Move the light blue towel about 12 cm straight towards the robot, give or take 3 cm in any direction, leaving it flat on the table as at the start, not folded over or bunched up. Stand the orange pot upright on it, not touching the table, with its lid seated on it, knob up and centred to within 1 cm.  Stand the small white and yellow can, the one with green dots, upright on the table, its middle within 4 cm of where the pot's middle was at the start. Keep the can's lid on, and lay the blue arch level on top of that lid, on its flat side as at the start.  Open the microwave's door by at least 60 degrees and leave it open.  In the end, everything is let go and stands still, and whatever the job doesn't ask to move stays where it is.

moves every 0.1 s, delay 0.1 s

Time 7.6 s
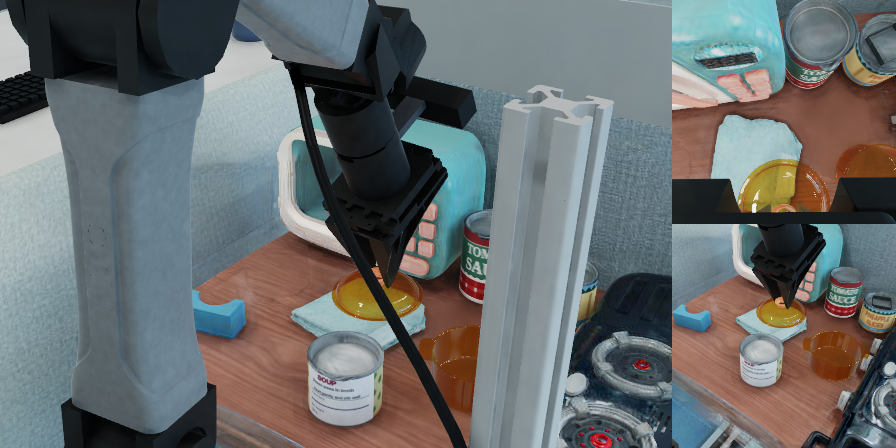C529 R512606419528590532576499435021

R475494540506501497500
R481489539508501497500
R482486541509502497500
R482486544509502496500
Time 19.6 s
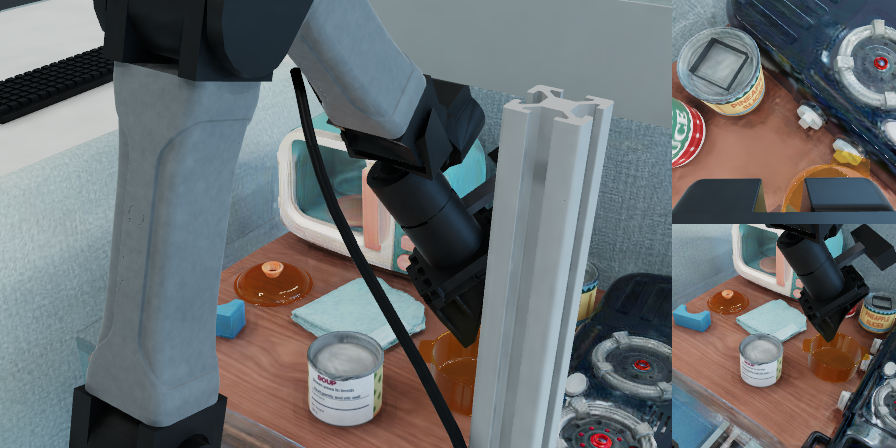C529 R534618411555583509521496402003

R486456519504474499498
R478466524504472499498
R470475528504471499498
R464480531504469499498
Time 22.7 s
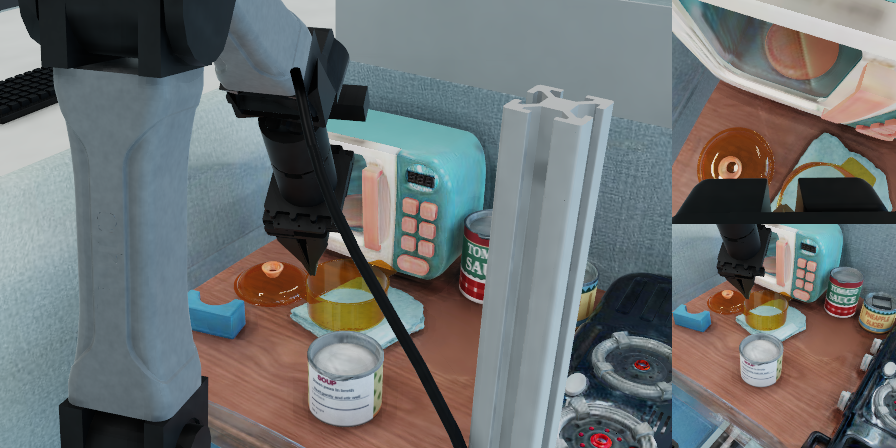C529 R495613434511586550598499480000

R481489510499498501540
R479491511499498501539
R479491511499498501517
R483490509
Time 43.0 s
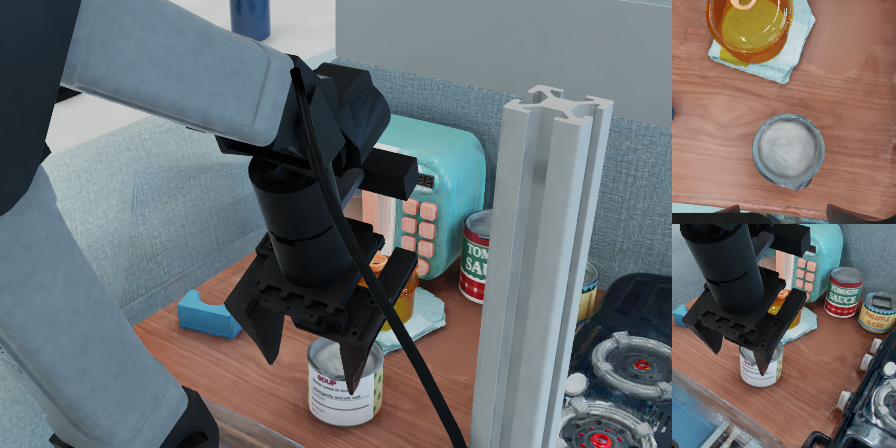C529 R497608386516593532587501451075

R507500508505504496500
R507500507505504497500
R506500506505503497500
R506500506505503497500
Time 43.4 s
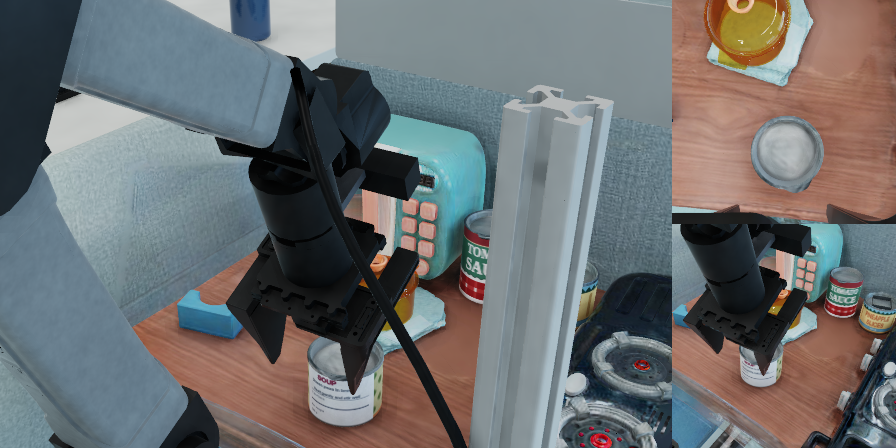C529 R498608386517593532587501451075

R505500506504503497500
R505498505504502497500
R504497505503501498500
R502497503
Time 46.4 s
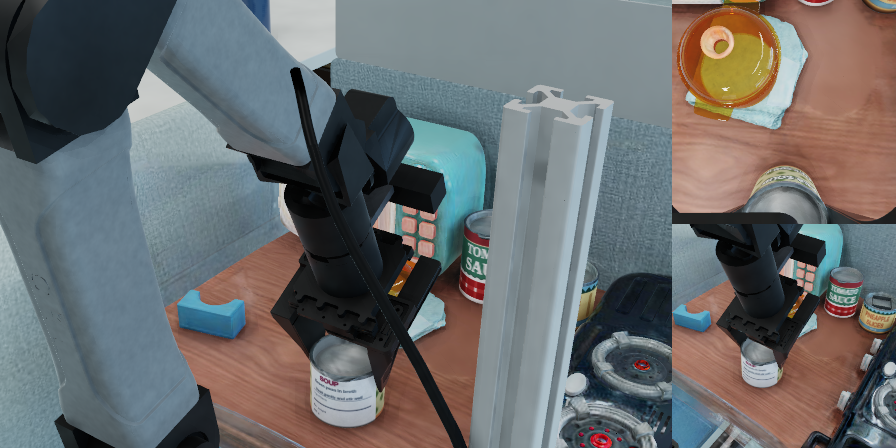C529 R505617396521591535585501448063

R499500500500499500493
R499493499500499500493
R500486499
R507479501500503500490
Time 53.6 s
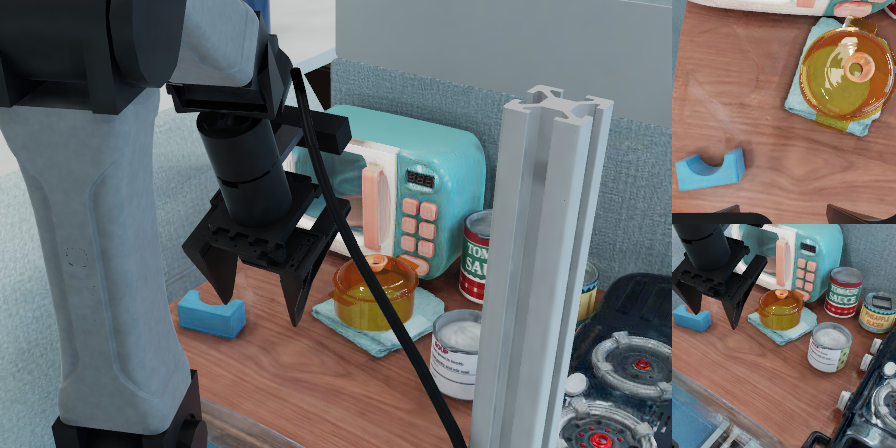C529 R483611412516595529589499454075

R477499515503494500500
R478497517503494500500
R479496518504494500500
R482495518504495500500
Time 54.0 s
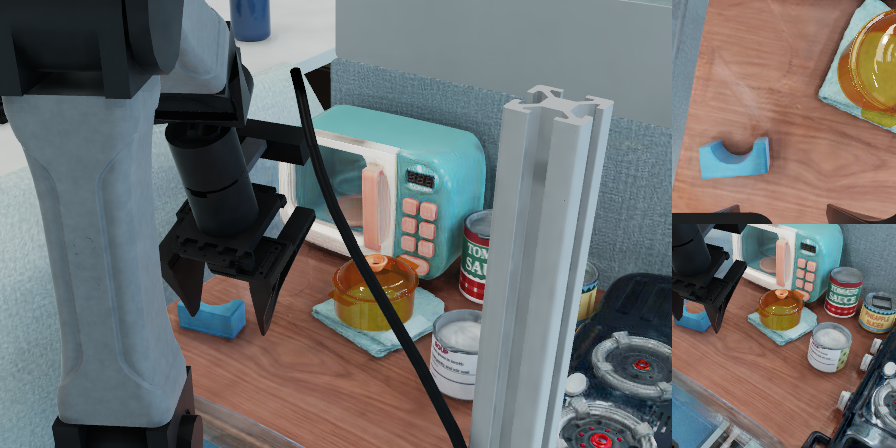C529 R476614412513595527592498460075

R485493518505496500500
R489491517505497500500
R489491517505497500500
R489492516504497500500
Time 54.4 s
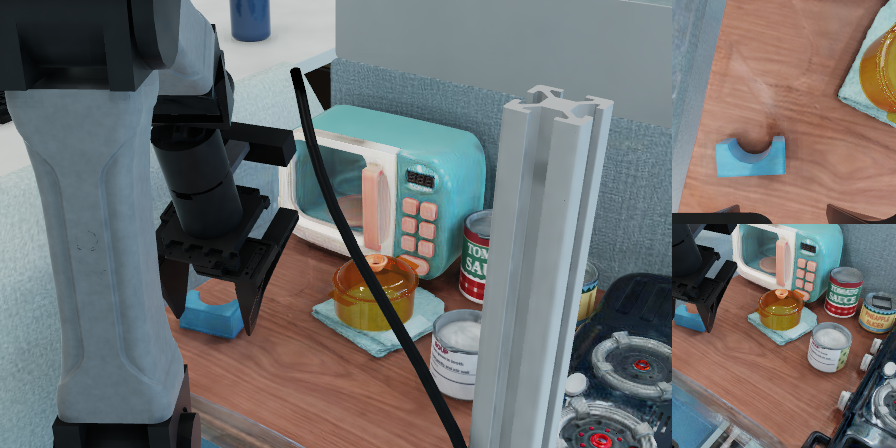C529 R473615414512596527593498462075

R487493516504496500500
R486493516504496501500
R489492515504497501500
R491491514504497501500
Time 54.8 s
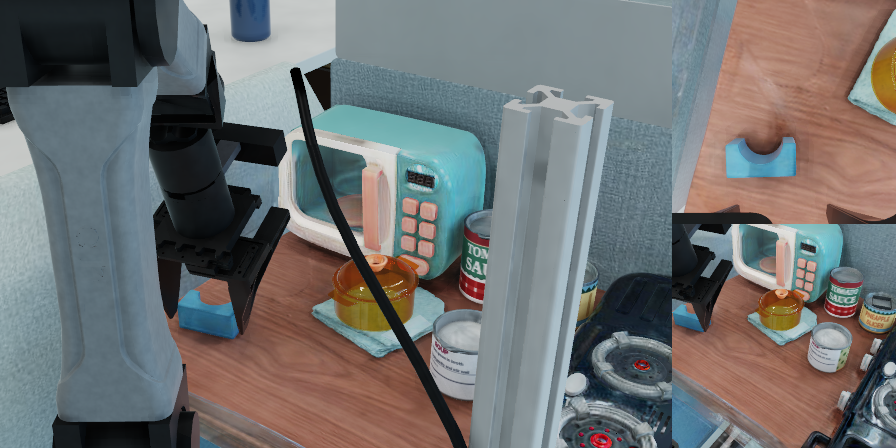C529 R471616414512596527593498464075

R492490514505498500500
R493491513504498500500
R493491513504498500500
R494491512504498501500
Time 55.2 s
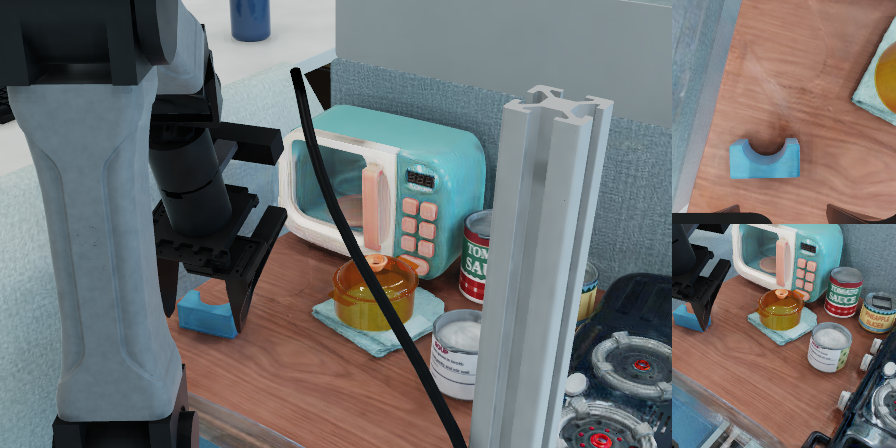C529 R470615415512596527594498465075

R495492510504498501500
R497495505
R497497502
R498497501
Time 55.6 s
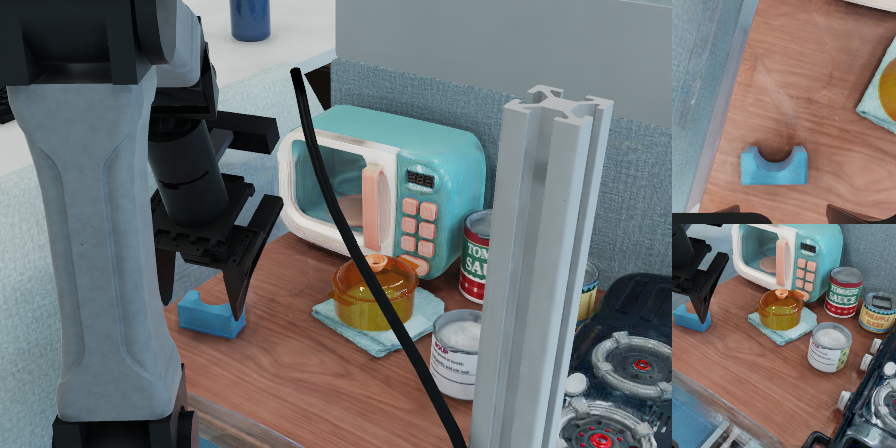C529 R470614418512595530594499466075

R498498501
R499498501
R499498501
R499498501
R499498501
R499498501
R499498501
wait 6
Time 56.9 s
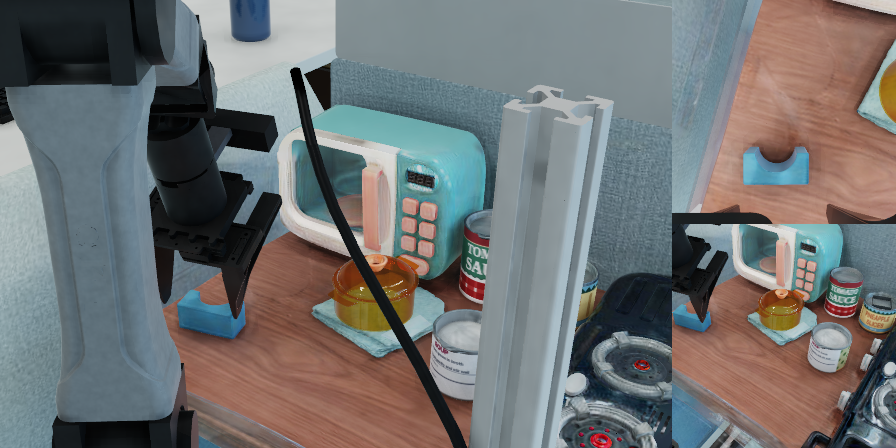C529 R469614418511595531594500466075

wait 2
R500500505
R500500510
R499504516
R499512518
R500525513495499499500
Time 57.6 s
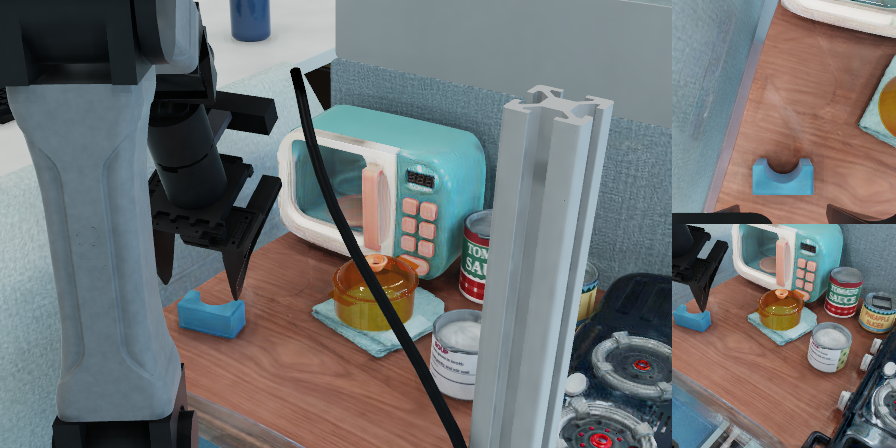C529 R469611423511593535594501466075

R501532509494499499500
R503531503495499500500
R505527501496500500500
R505521499
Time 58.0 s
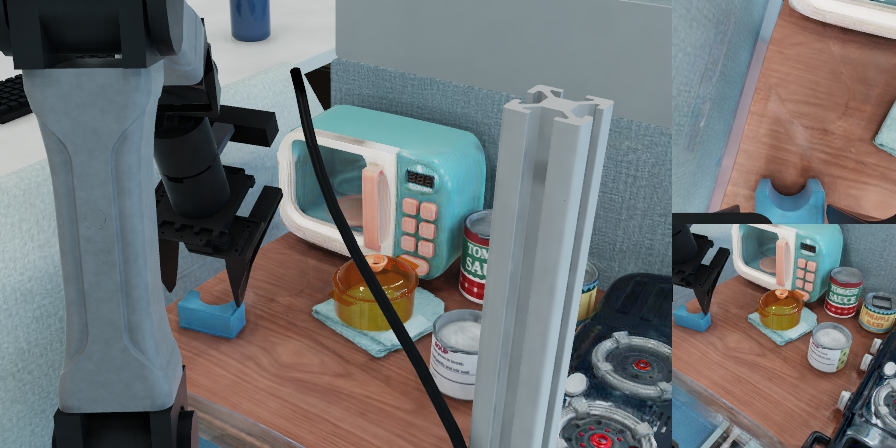C529 R469616427511594533594501467075

R505519496497500500500
R504519493496500499500
R504519490494500499500
R504520488493500499500
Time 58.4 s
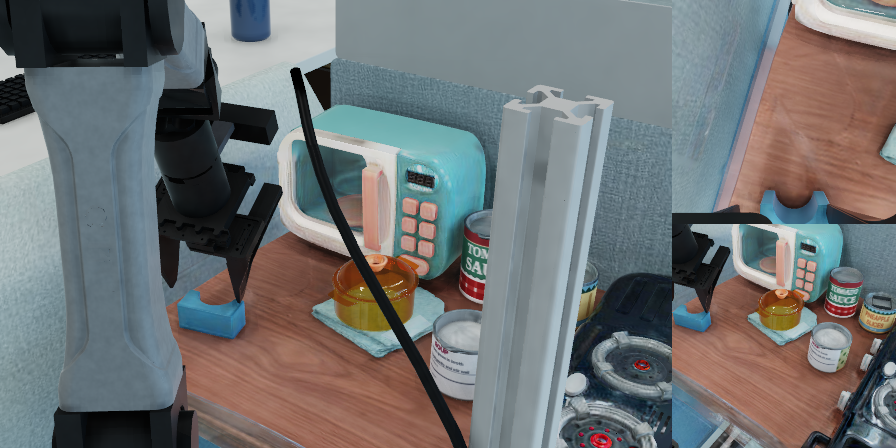C529 R469617430511592536594502467075

R505520487493500499500
R505519487493500499495
R504518487493500499495
R503518487493501500490
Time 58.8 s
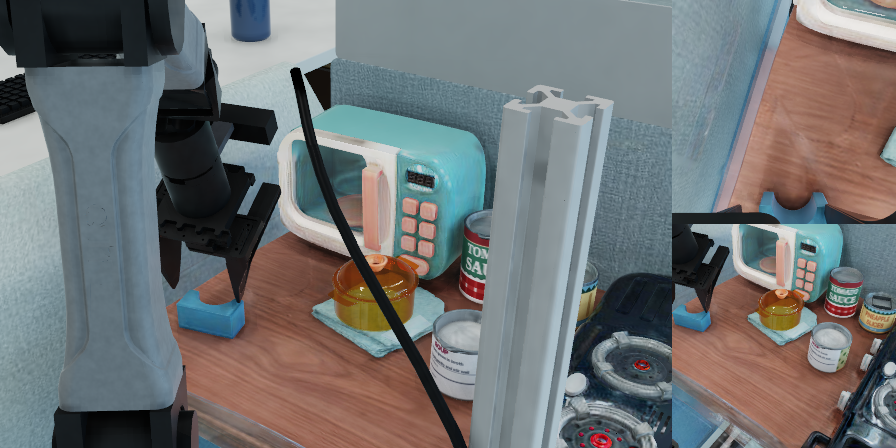C529 R469617430511592536595501468069

R502518487493501500490
R502518487493501500490
R500518487493501501490
R500517487493501501490
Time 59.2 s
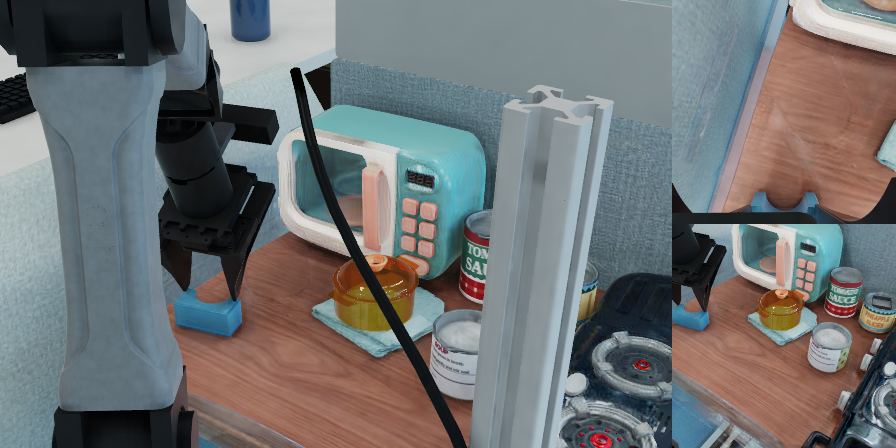C529 R470617430512592536595500468053

R499517487493501502490
R499518486493501502490
R500518485493502501490
R499518485493501502490
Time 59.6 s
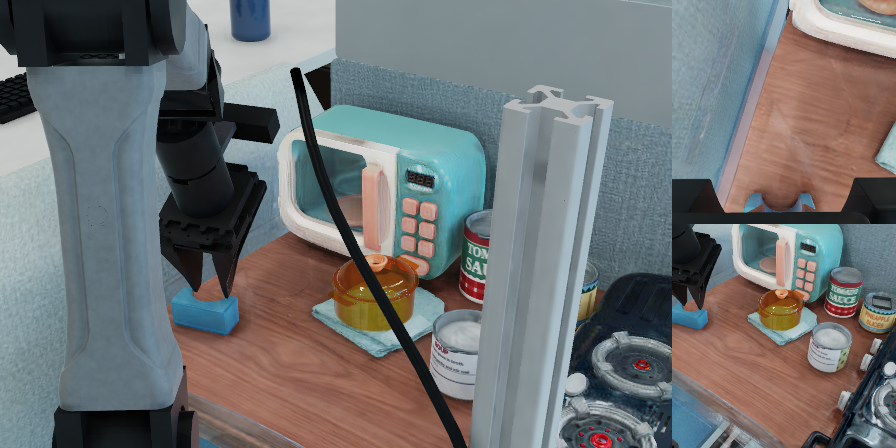C529 R470617430512592537595500468029

R498517485493501502490
R501517483492501500490
R498517483492501501495
R499517483492501500491
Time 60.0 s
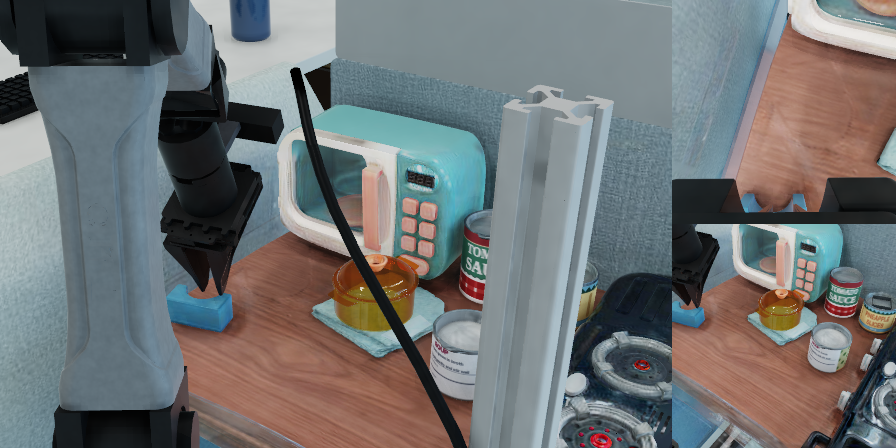C529 R471617431511592538595502467015

R499517483492501500495
R497517482492501501500
R498517482491501501495
R498517482491501501500
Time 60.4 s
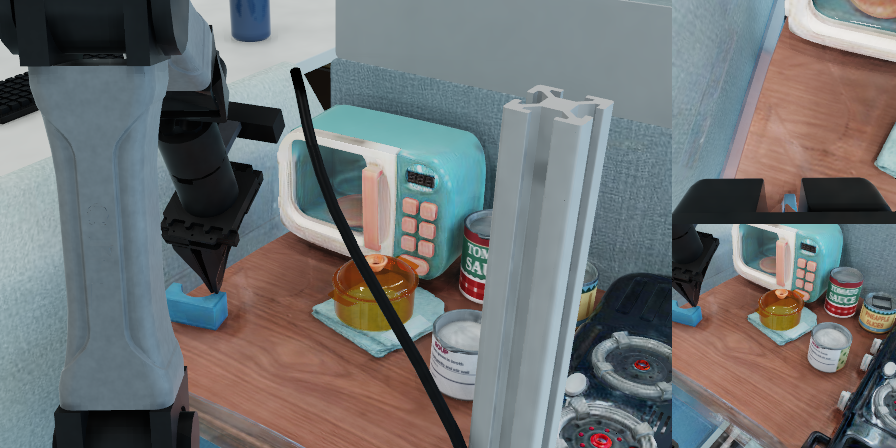C529 R471617431512592538594501467002

R498517482491501501500
R498517482491501501500
R498510482491501501505
R498503482491501501500
R498485482491501501500
R498466481491501501500
R505454483494502501500
R511444488498503500500
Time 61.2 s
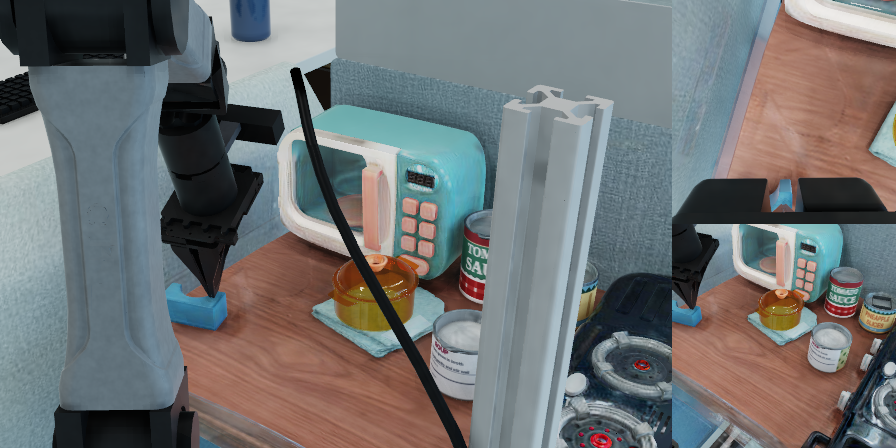C529 R471615428512594531595499467000

R524452485501503500500
R536465481
R542478477
R542485475498500500500
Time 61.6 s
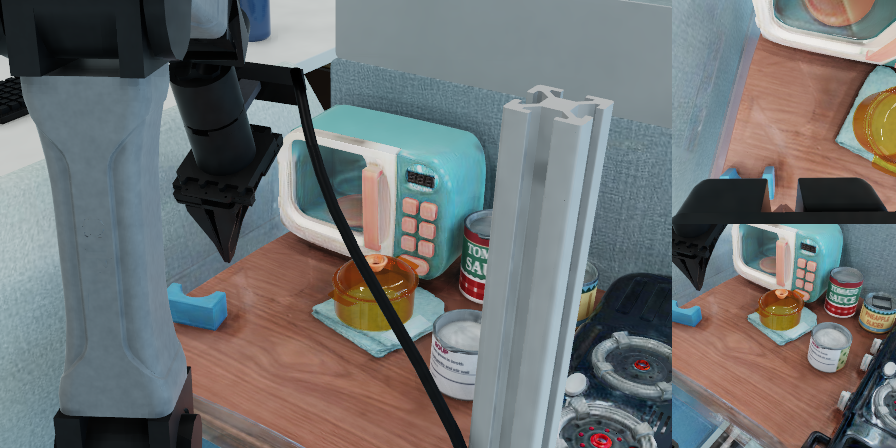C529 R478604426512594532593500463000

R539489472
R538490471498498500500
R538490472
R538489473
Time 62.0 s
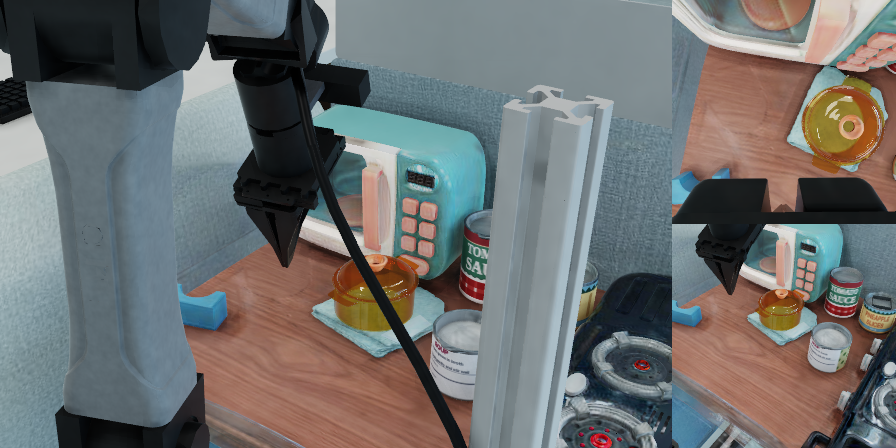C529 R492603420513594530592500460000

R538489474499497500500
R538489474
R537489474499497500500
R537488476500497500500
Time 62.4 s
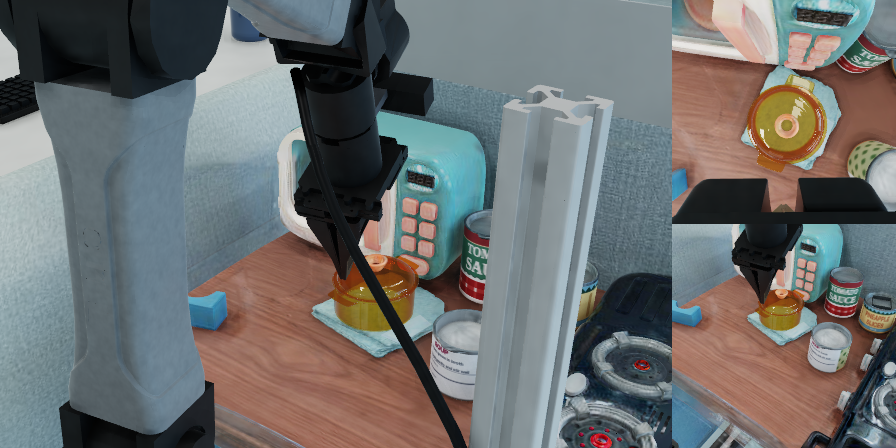C529 R506602414513595529591500458000

R537487478501497499500
R536486482501497499500
R533485486501496499500
R526485491501496499500
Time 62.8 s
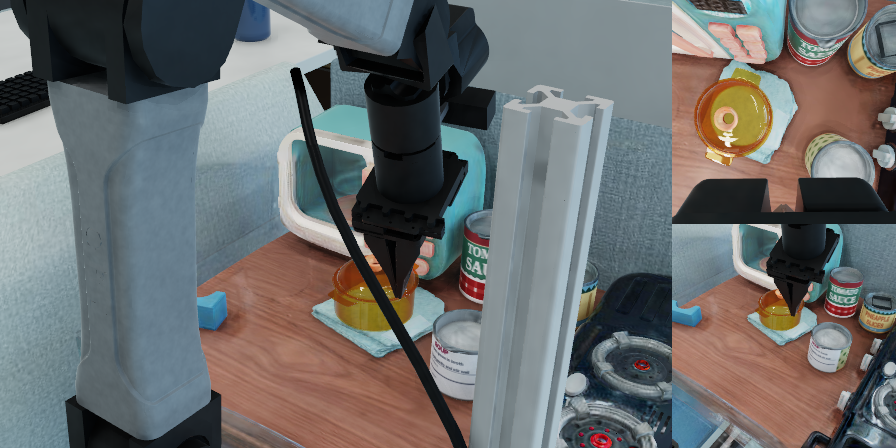C529 R518602407513595529590501457000

R521491493500496500500
R515495492499497501500
R513496492
R512495492
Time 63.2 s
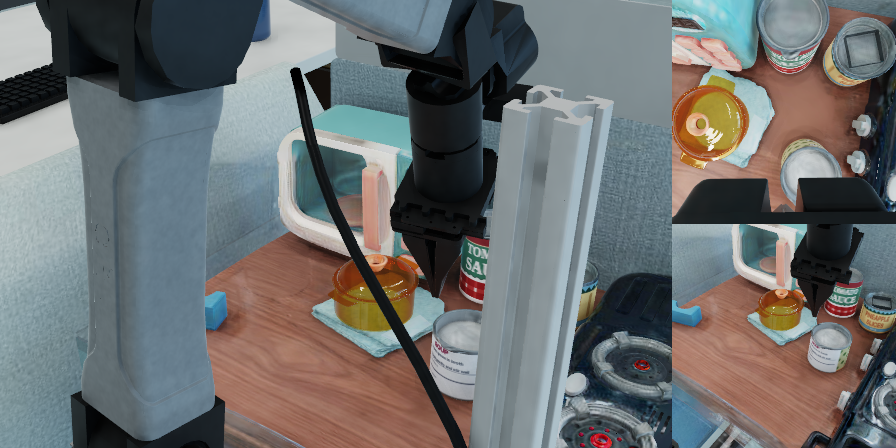C529 R525601405513594530591501458000

R511493494
R509492496
R506495497
R504498498
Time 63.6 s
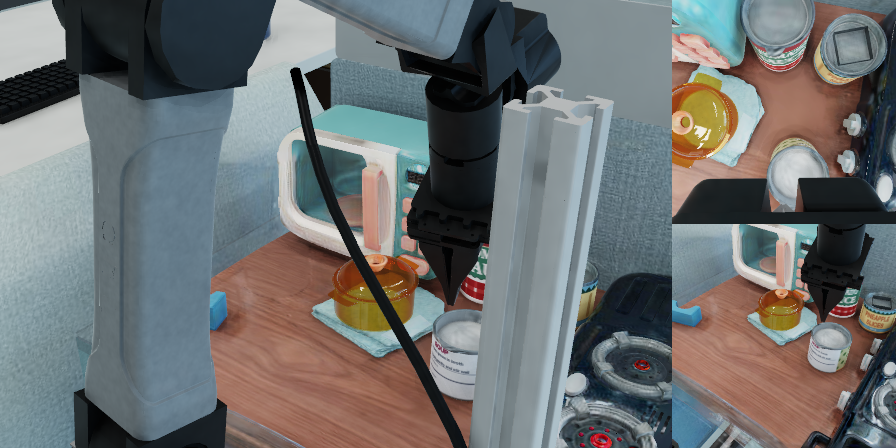C529 R528601403513595530591501459000

R504501498
R504501498
R504499498
R503498499
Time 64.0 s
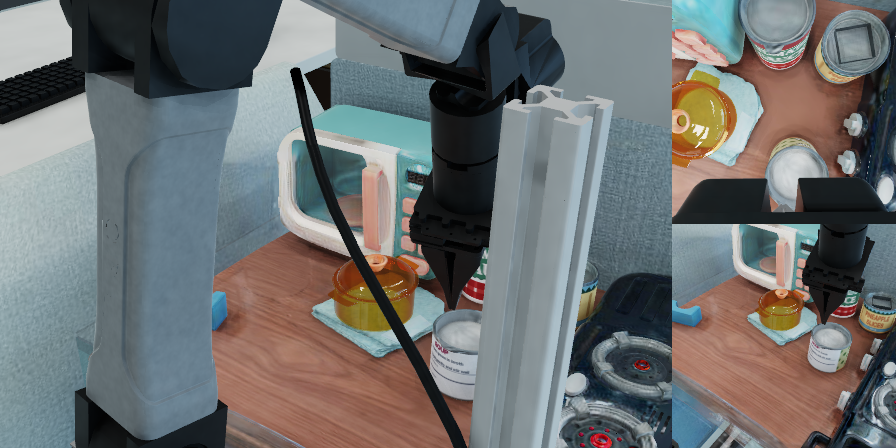C529 R528602403512595529591501459000

R503497499
R503497499
R503498499
R503498499
R502498500
R501498500
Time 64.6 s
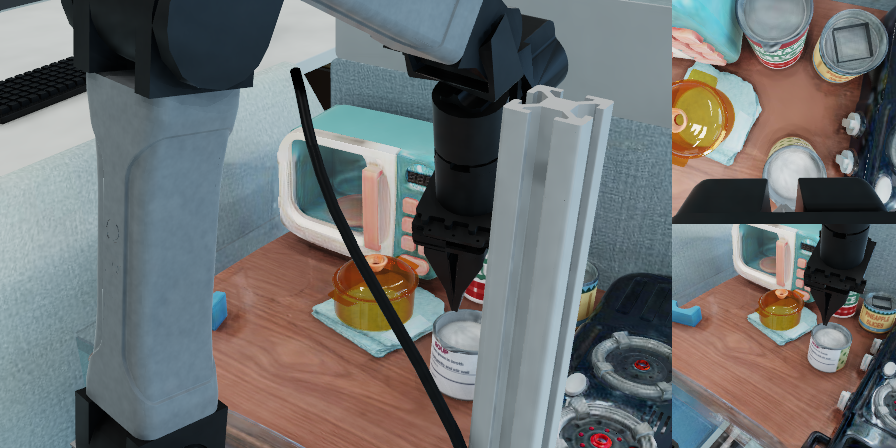C529 R529602402512595529591501460000

R501498501
R501498501
R501498501
R501498501
R501498501
R501498501
R501498501
R500498500
R501498500
R500498500
R500498501
R500498501
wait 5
R497499502501498499540
R493499503501496499540
R484500507502489499540
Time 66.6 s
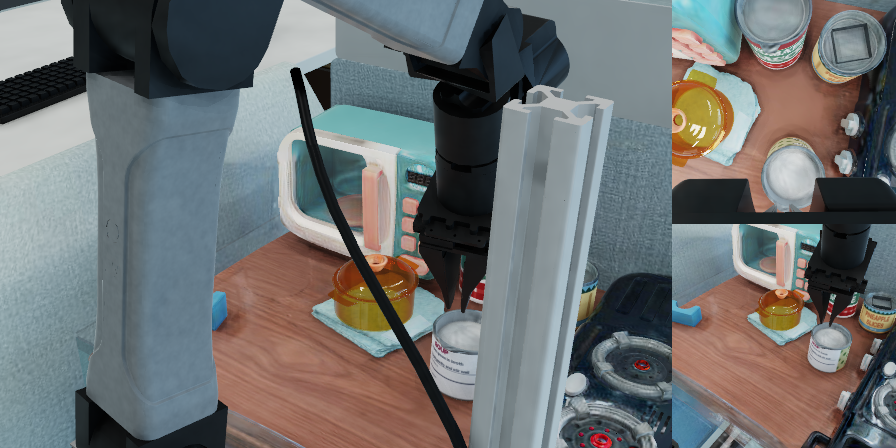C529 R529602402512595530592501460021

R474502508503483499540
R463506511503476500526
R457509511502473501513
R458509512502472501500
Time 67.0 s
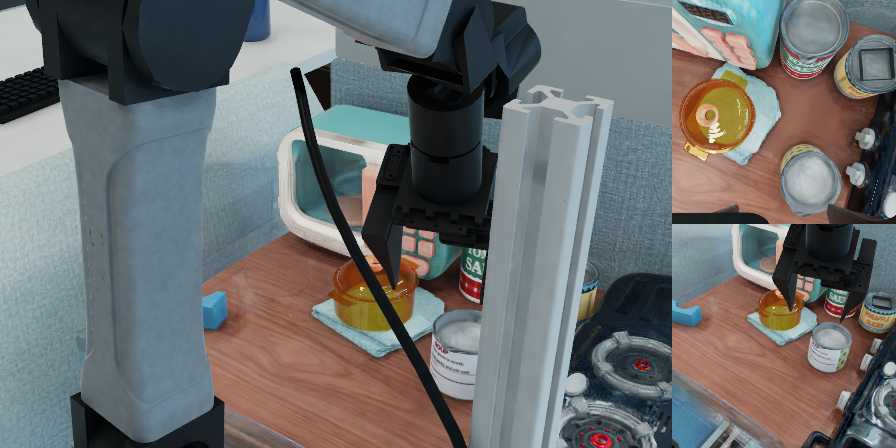C529 R524601406510593536597500474076

R460509512503472500500
R460509511503472500500
R460508511503472501500
R460508511503472501500
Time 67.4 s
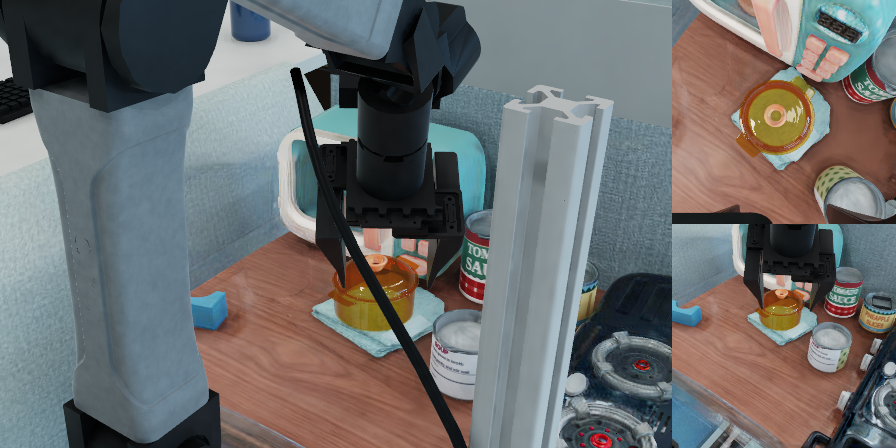C529 R512601410500591541600500501075

R460509510503472502500
R458509509503471502500
R458509508502471502500
R458509508502471502500
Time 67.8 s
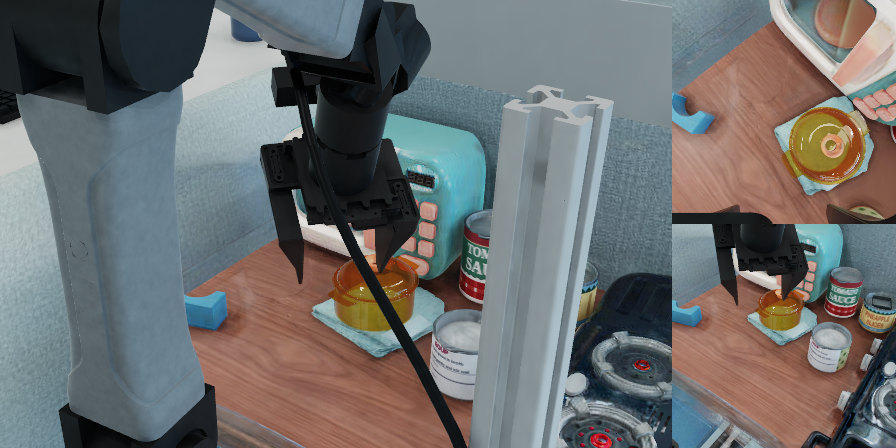C529 R502602415488589543596500528075

R458509508502472503500
R459510507502472503500
R459511506501472504500
R459513506500471504500
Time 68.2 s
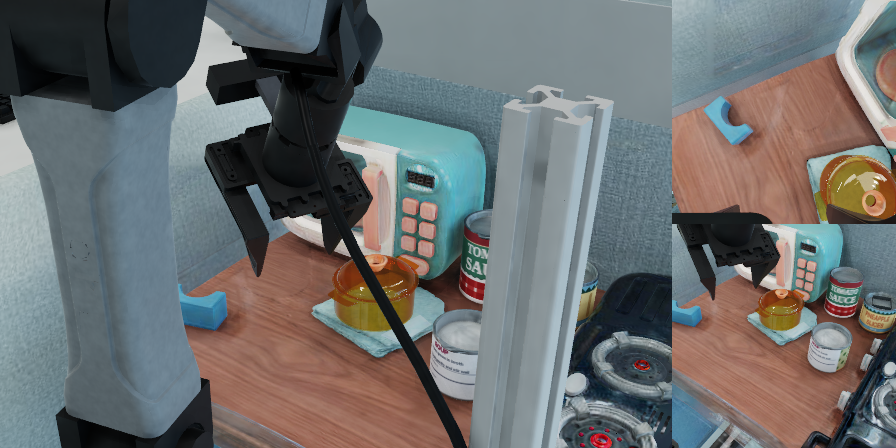C529 R491601420475587543585498553075

R458514506499471504500
R459515506498471504500
R462512506498473504500
R472510503497480504500
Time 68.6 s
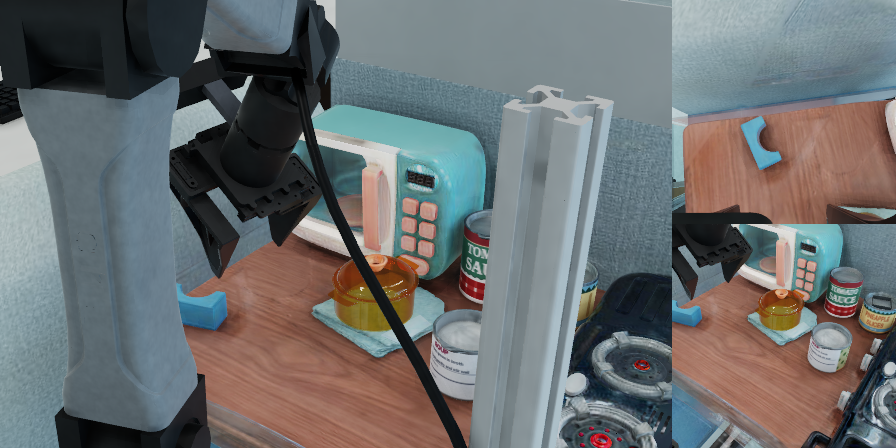C529 R479603424462584538567497574075

R477514500496481504500
R480518497495481503500
R480520495495481503500
R483520493495483503500
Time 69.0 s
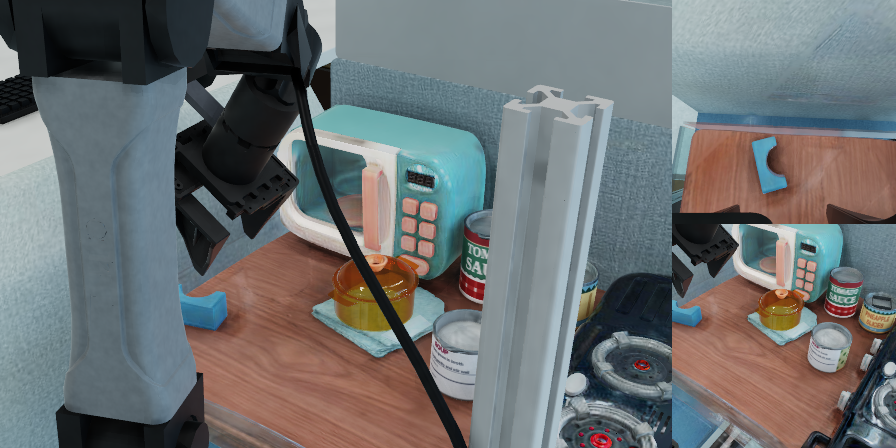C529 R474604427454583533553496585075

R487519492495485503500
R490518493495487503500
R491518493495488503500
R492516492495491502500
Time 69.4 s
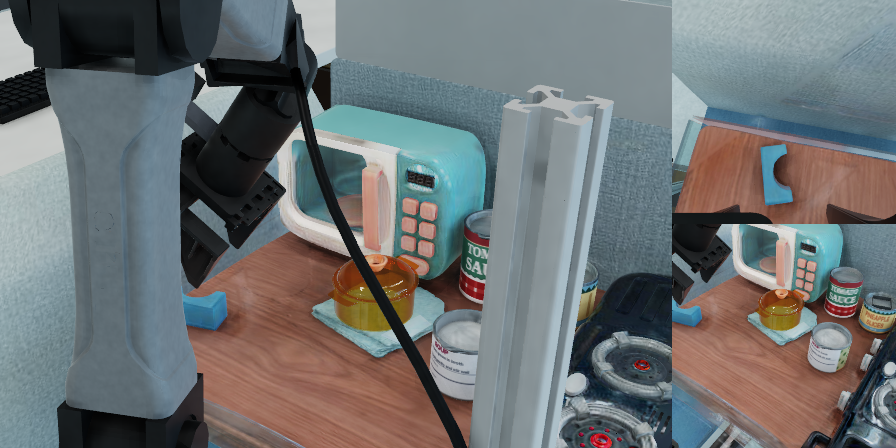C529 R472608428449582527541496591075

R493515491495491502500
R494516491494492502500
R494515491494494502500
R494514491493496502500
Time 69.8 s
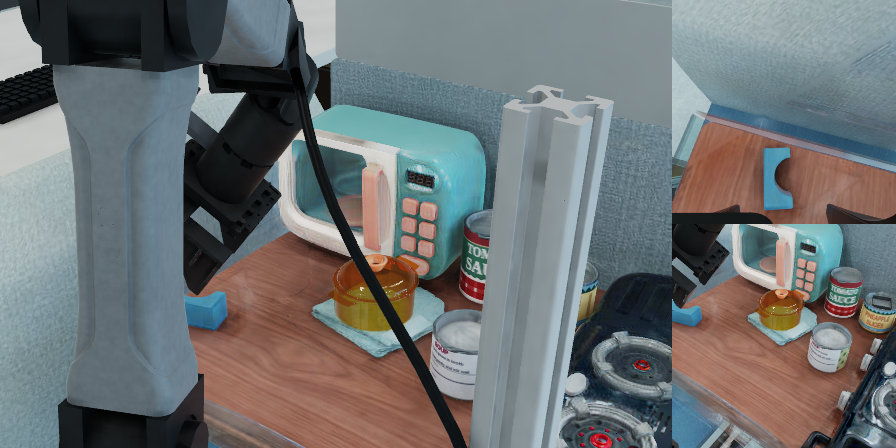C529 R471610428447581524535495594075

R495511491494497502500
R495510491493498502500
R495510491493498501500
R496510491493498501500
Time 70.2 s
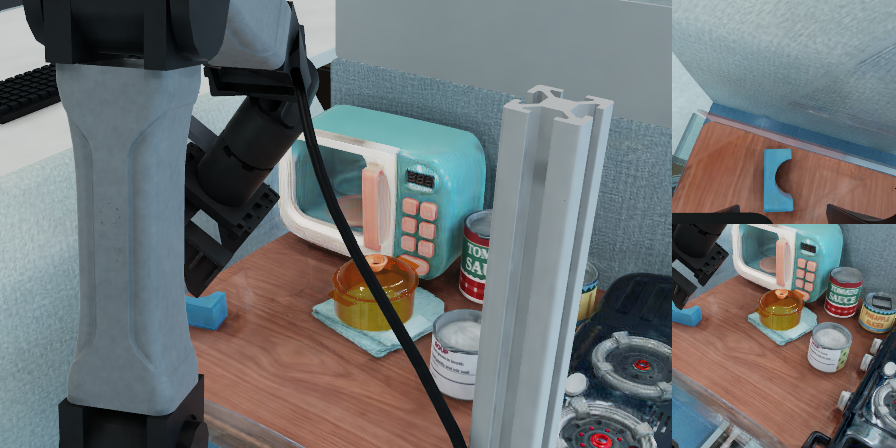C529 R471610428446581523533495594075

R496509491494498501500
R496506493496499501500
R497502497
R498500500
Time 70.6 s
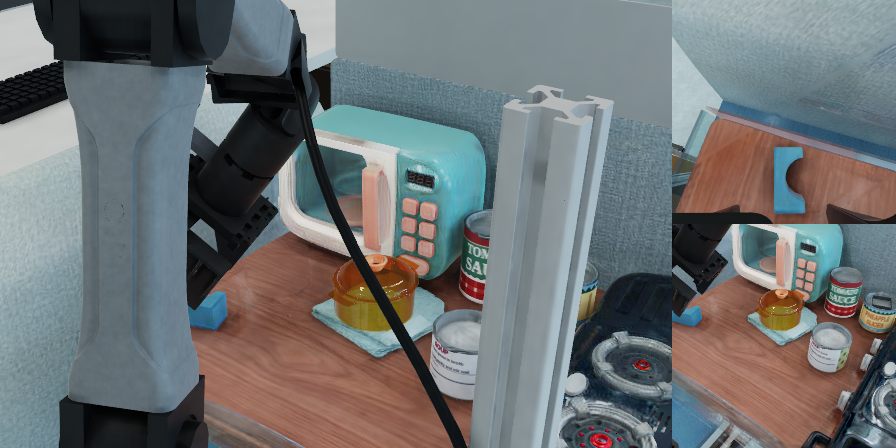C529 R470613426445582518532501595075

hold
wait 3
R500500503500501500500
R500500505500503500500
R496503507500503500500
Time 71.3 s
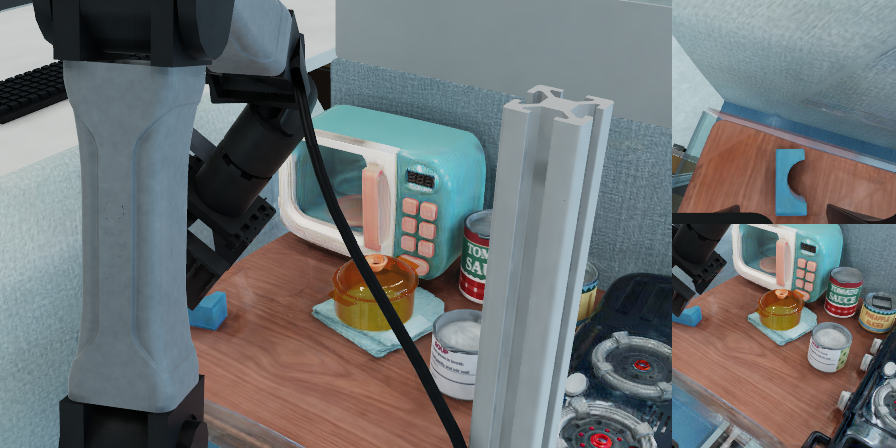C529 R470613426445581518532501595075

R493506508500504500500
R488512509501502500500
R486517509502500499500
R489520506
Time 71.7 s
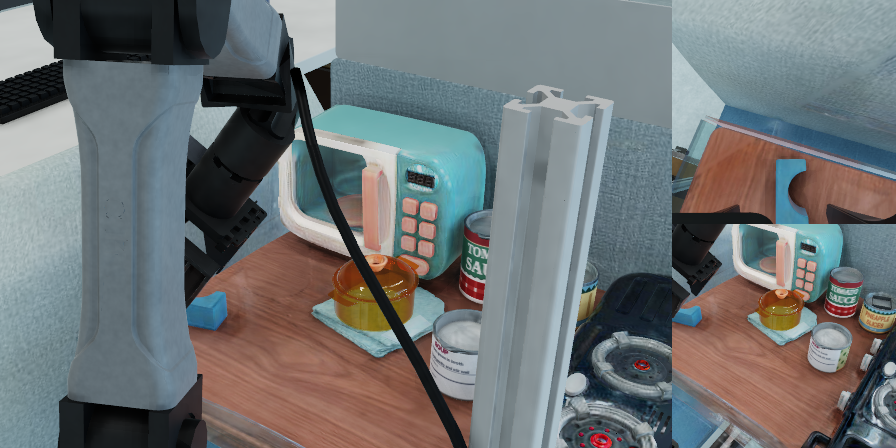C529 R466614427444581516531502595075

R492523503501500499500
R497521499
R500517498
R501512498500502499495
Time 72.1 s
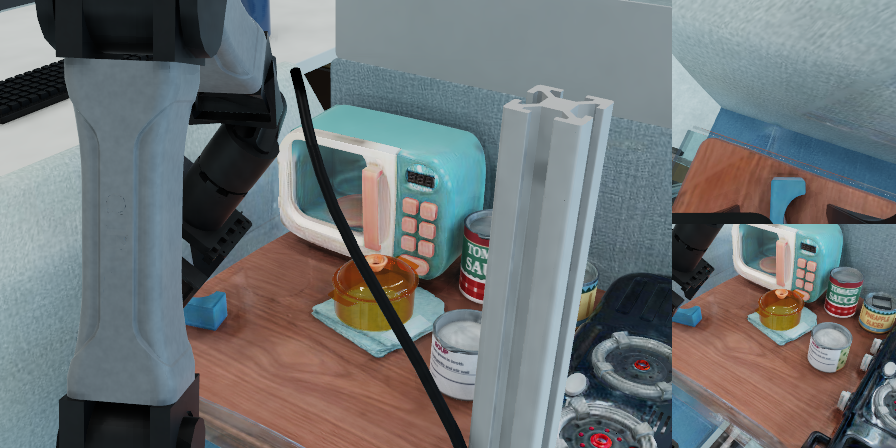C529 R463619429444581516529501596075

R501508498501502499495
R501508496500502499490
R501508495499502499490
R501508495499502499490
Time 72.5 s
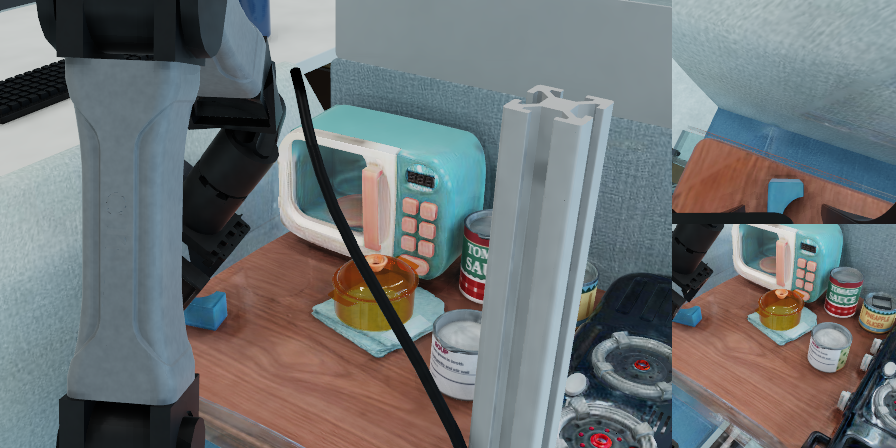C529 R463619429444581517529500596059

R502506496499502499490
R502503499500501499490
R502501501501501499490
R502500501501500499490
